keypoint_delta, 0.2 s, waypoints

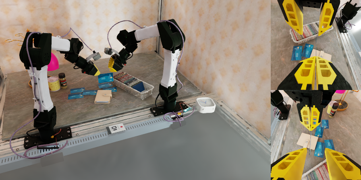R -138 538 1095, -70 68 -21, -28 1 96, 45. L -207 550 1056, 75 65 15, 28 -11 -95, 0. Camera 694, 0 53 85, 100 0 0

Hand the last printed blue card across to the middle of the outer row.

R504508494510500490511511481 L500500500499500504501500496
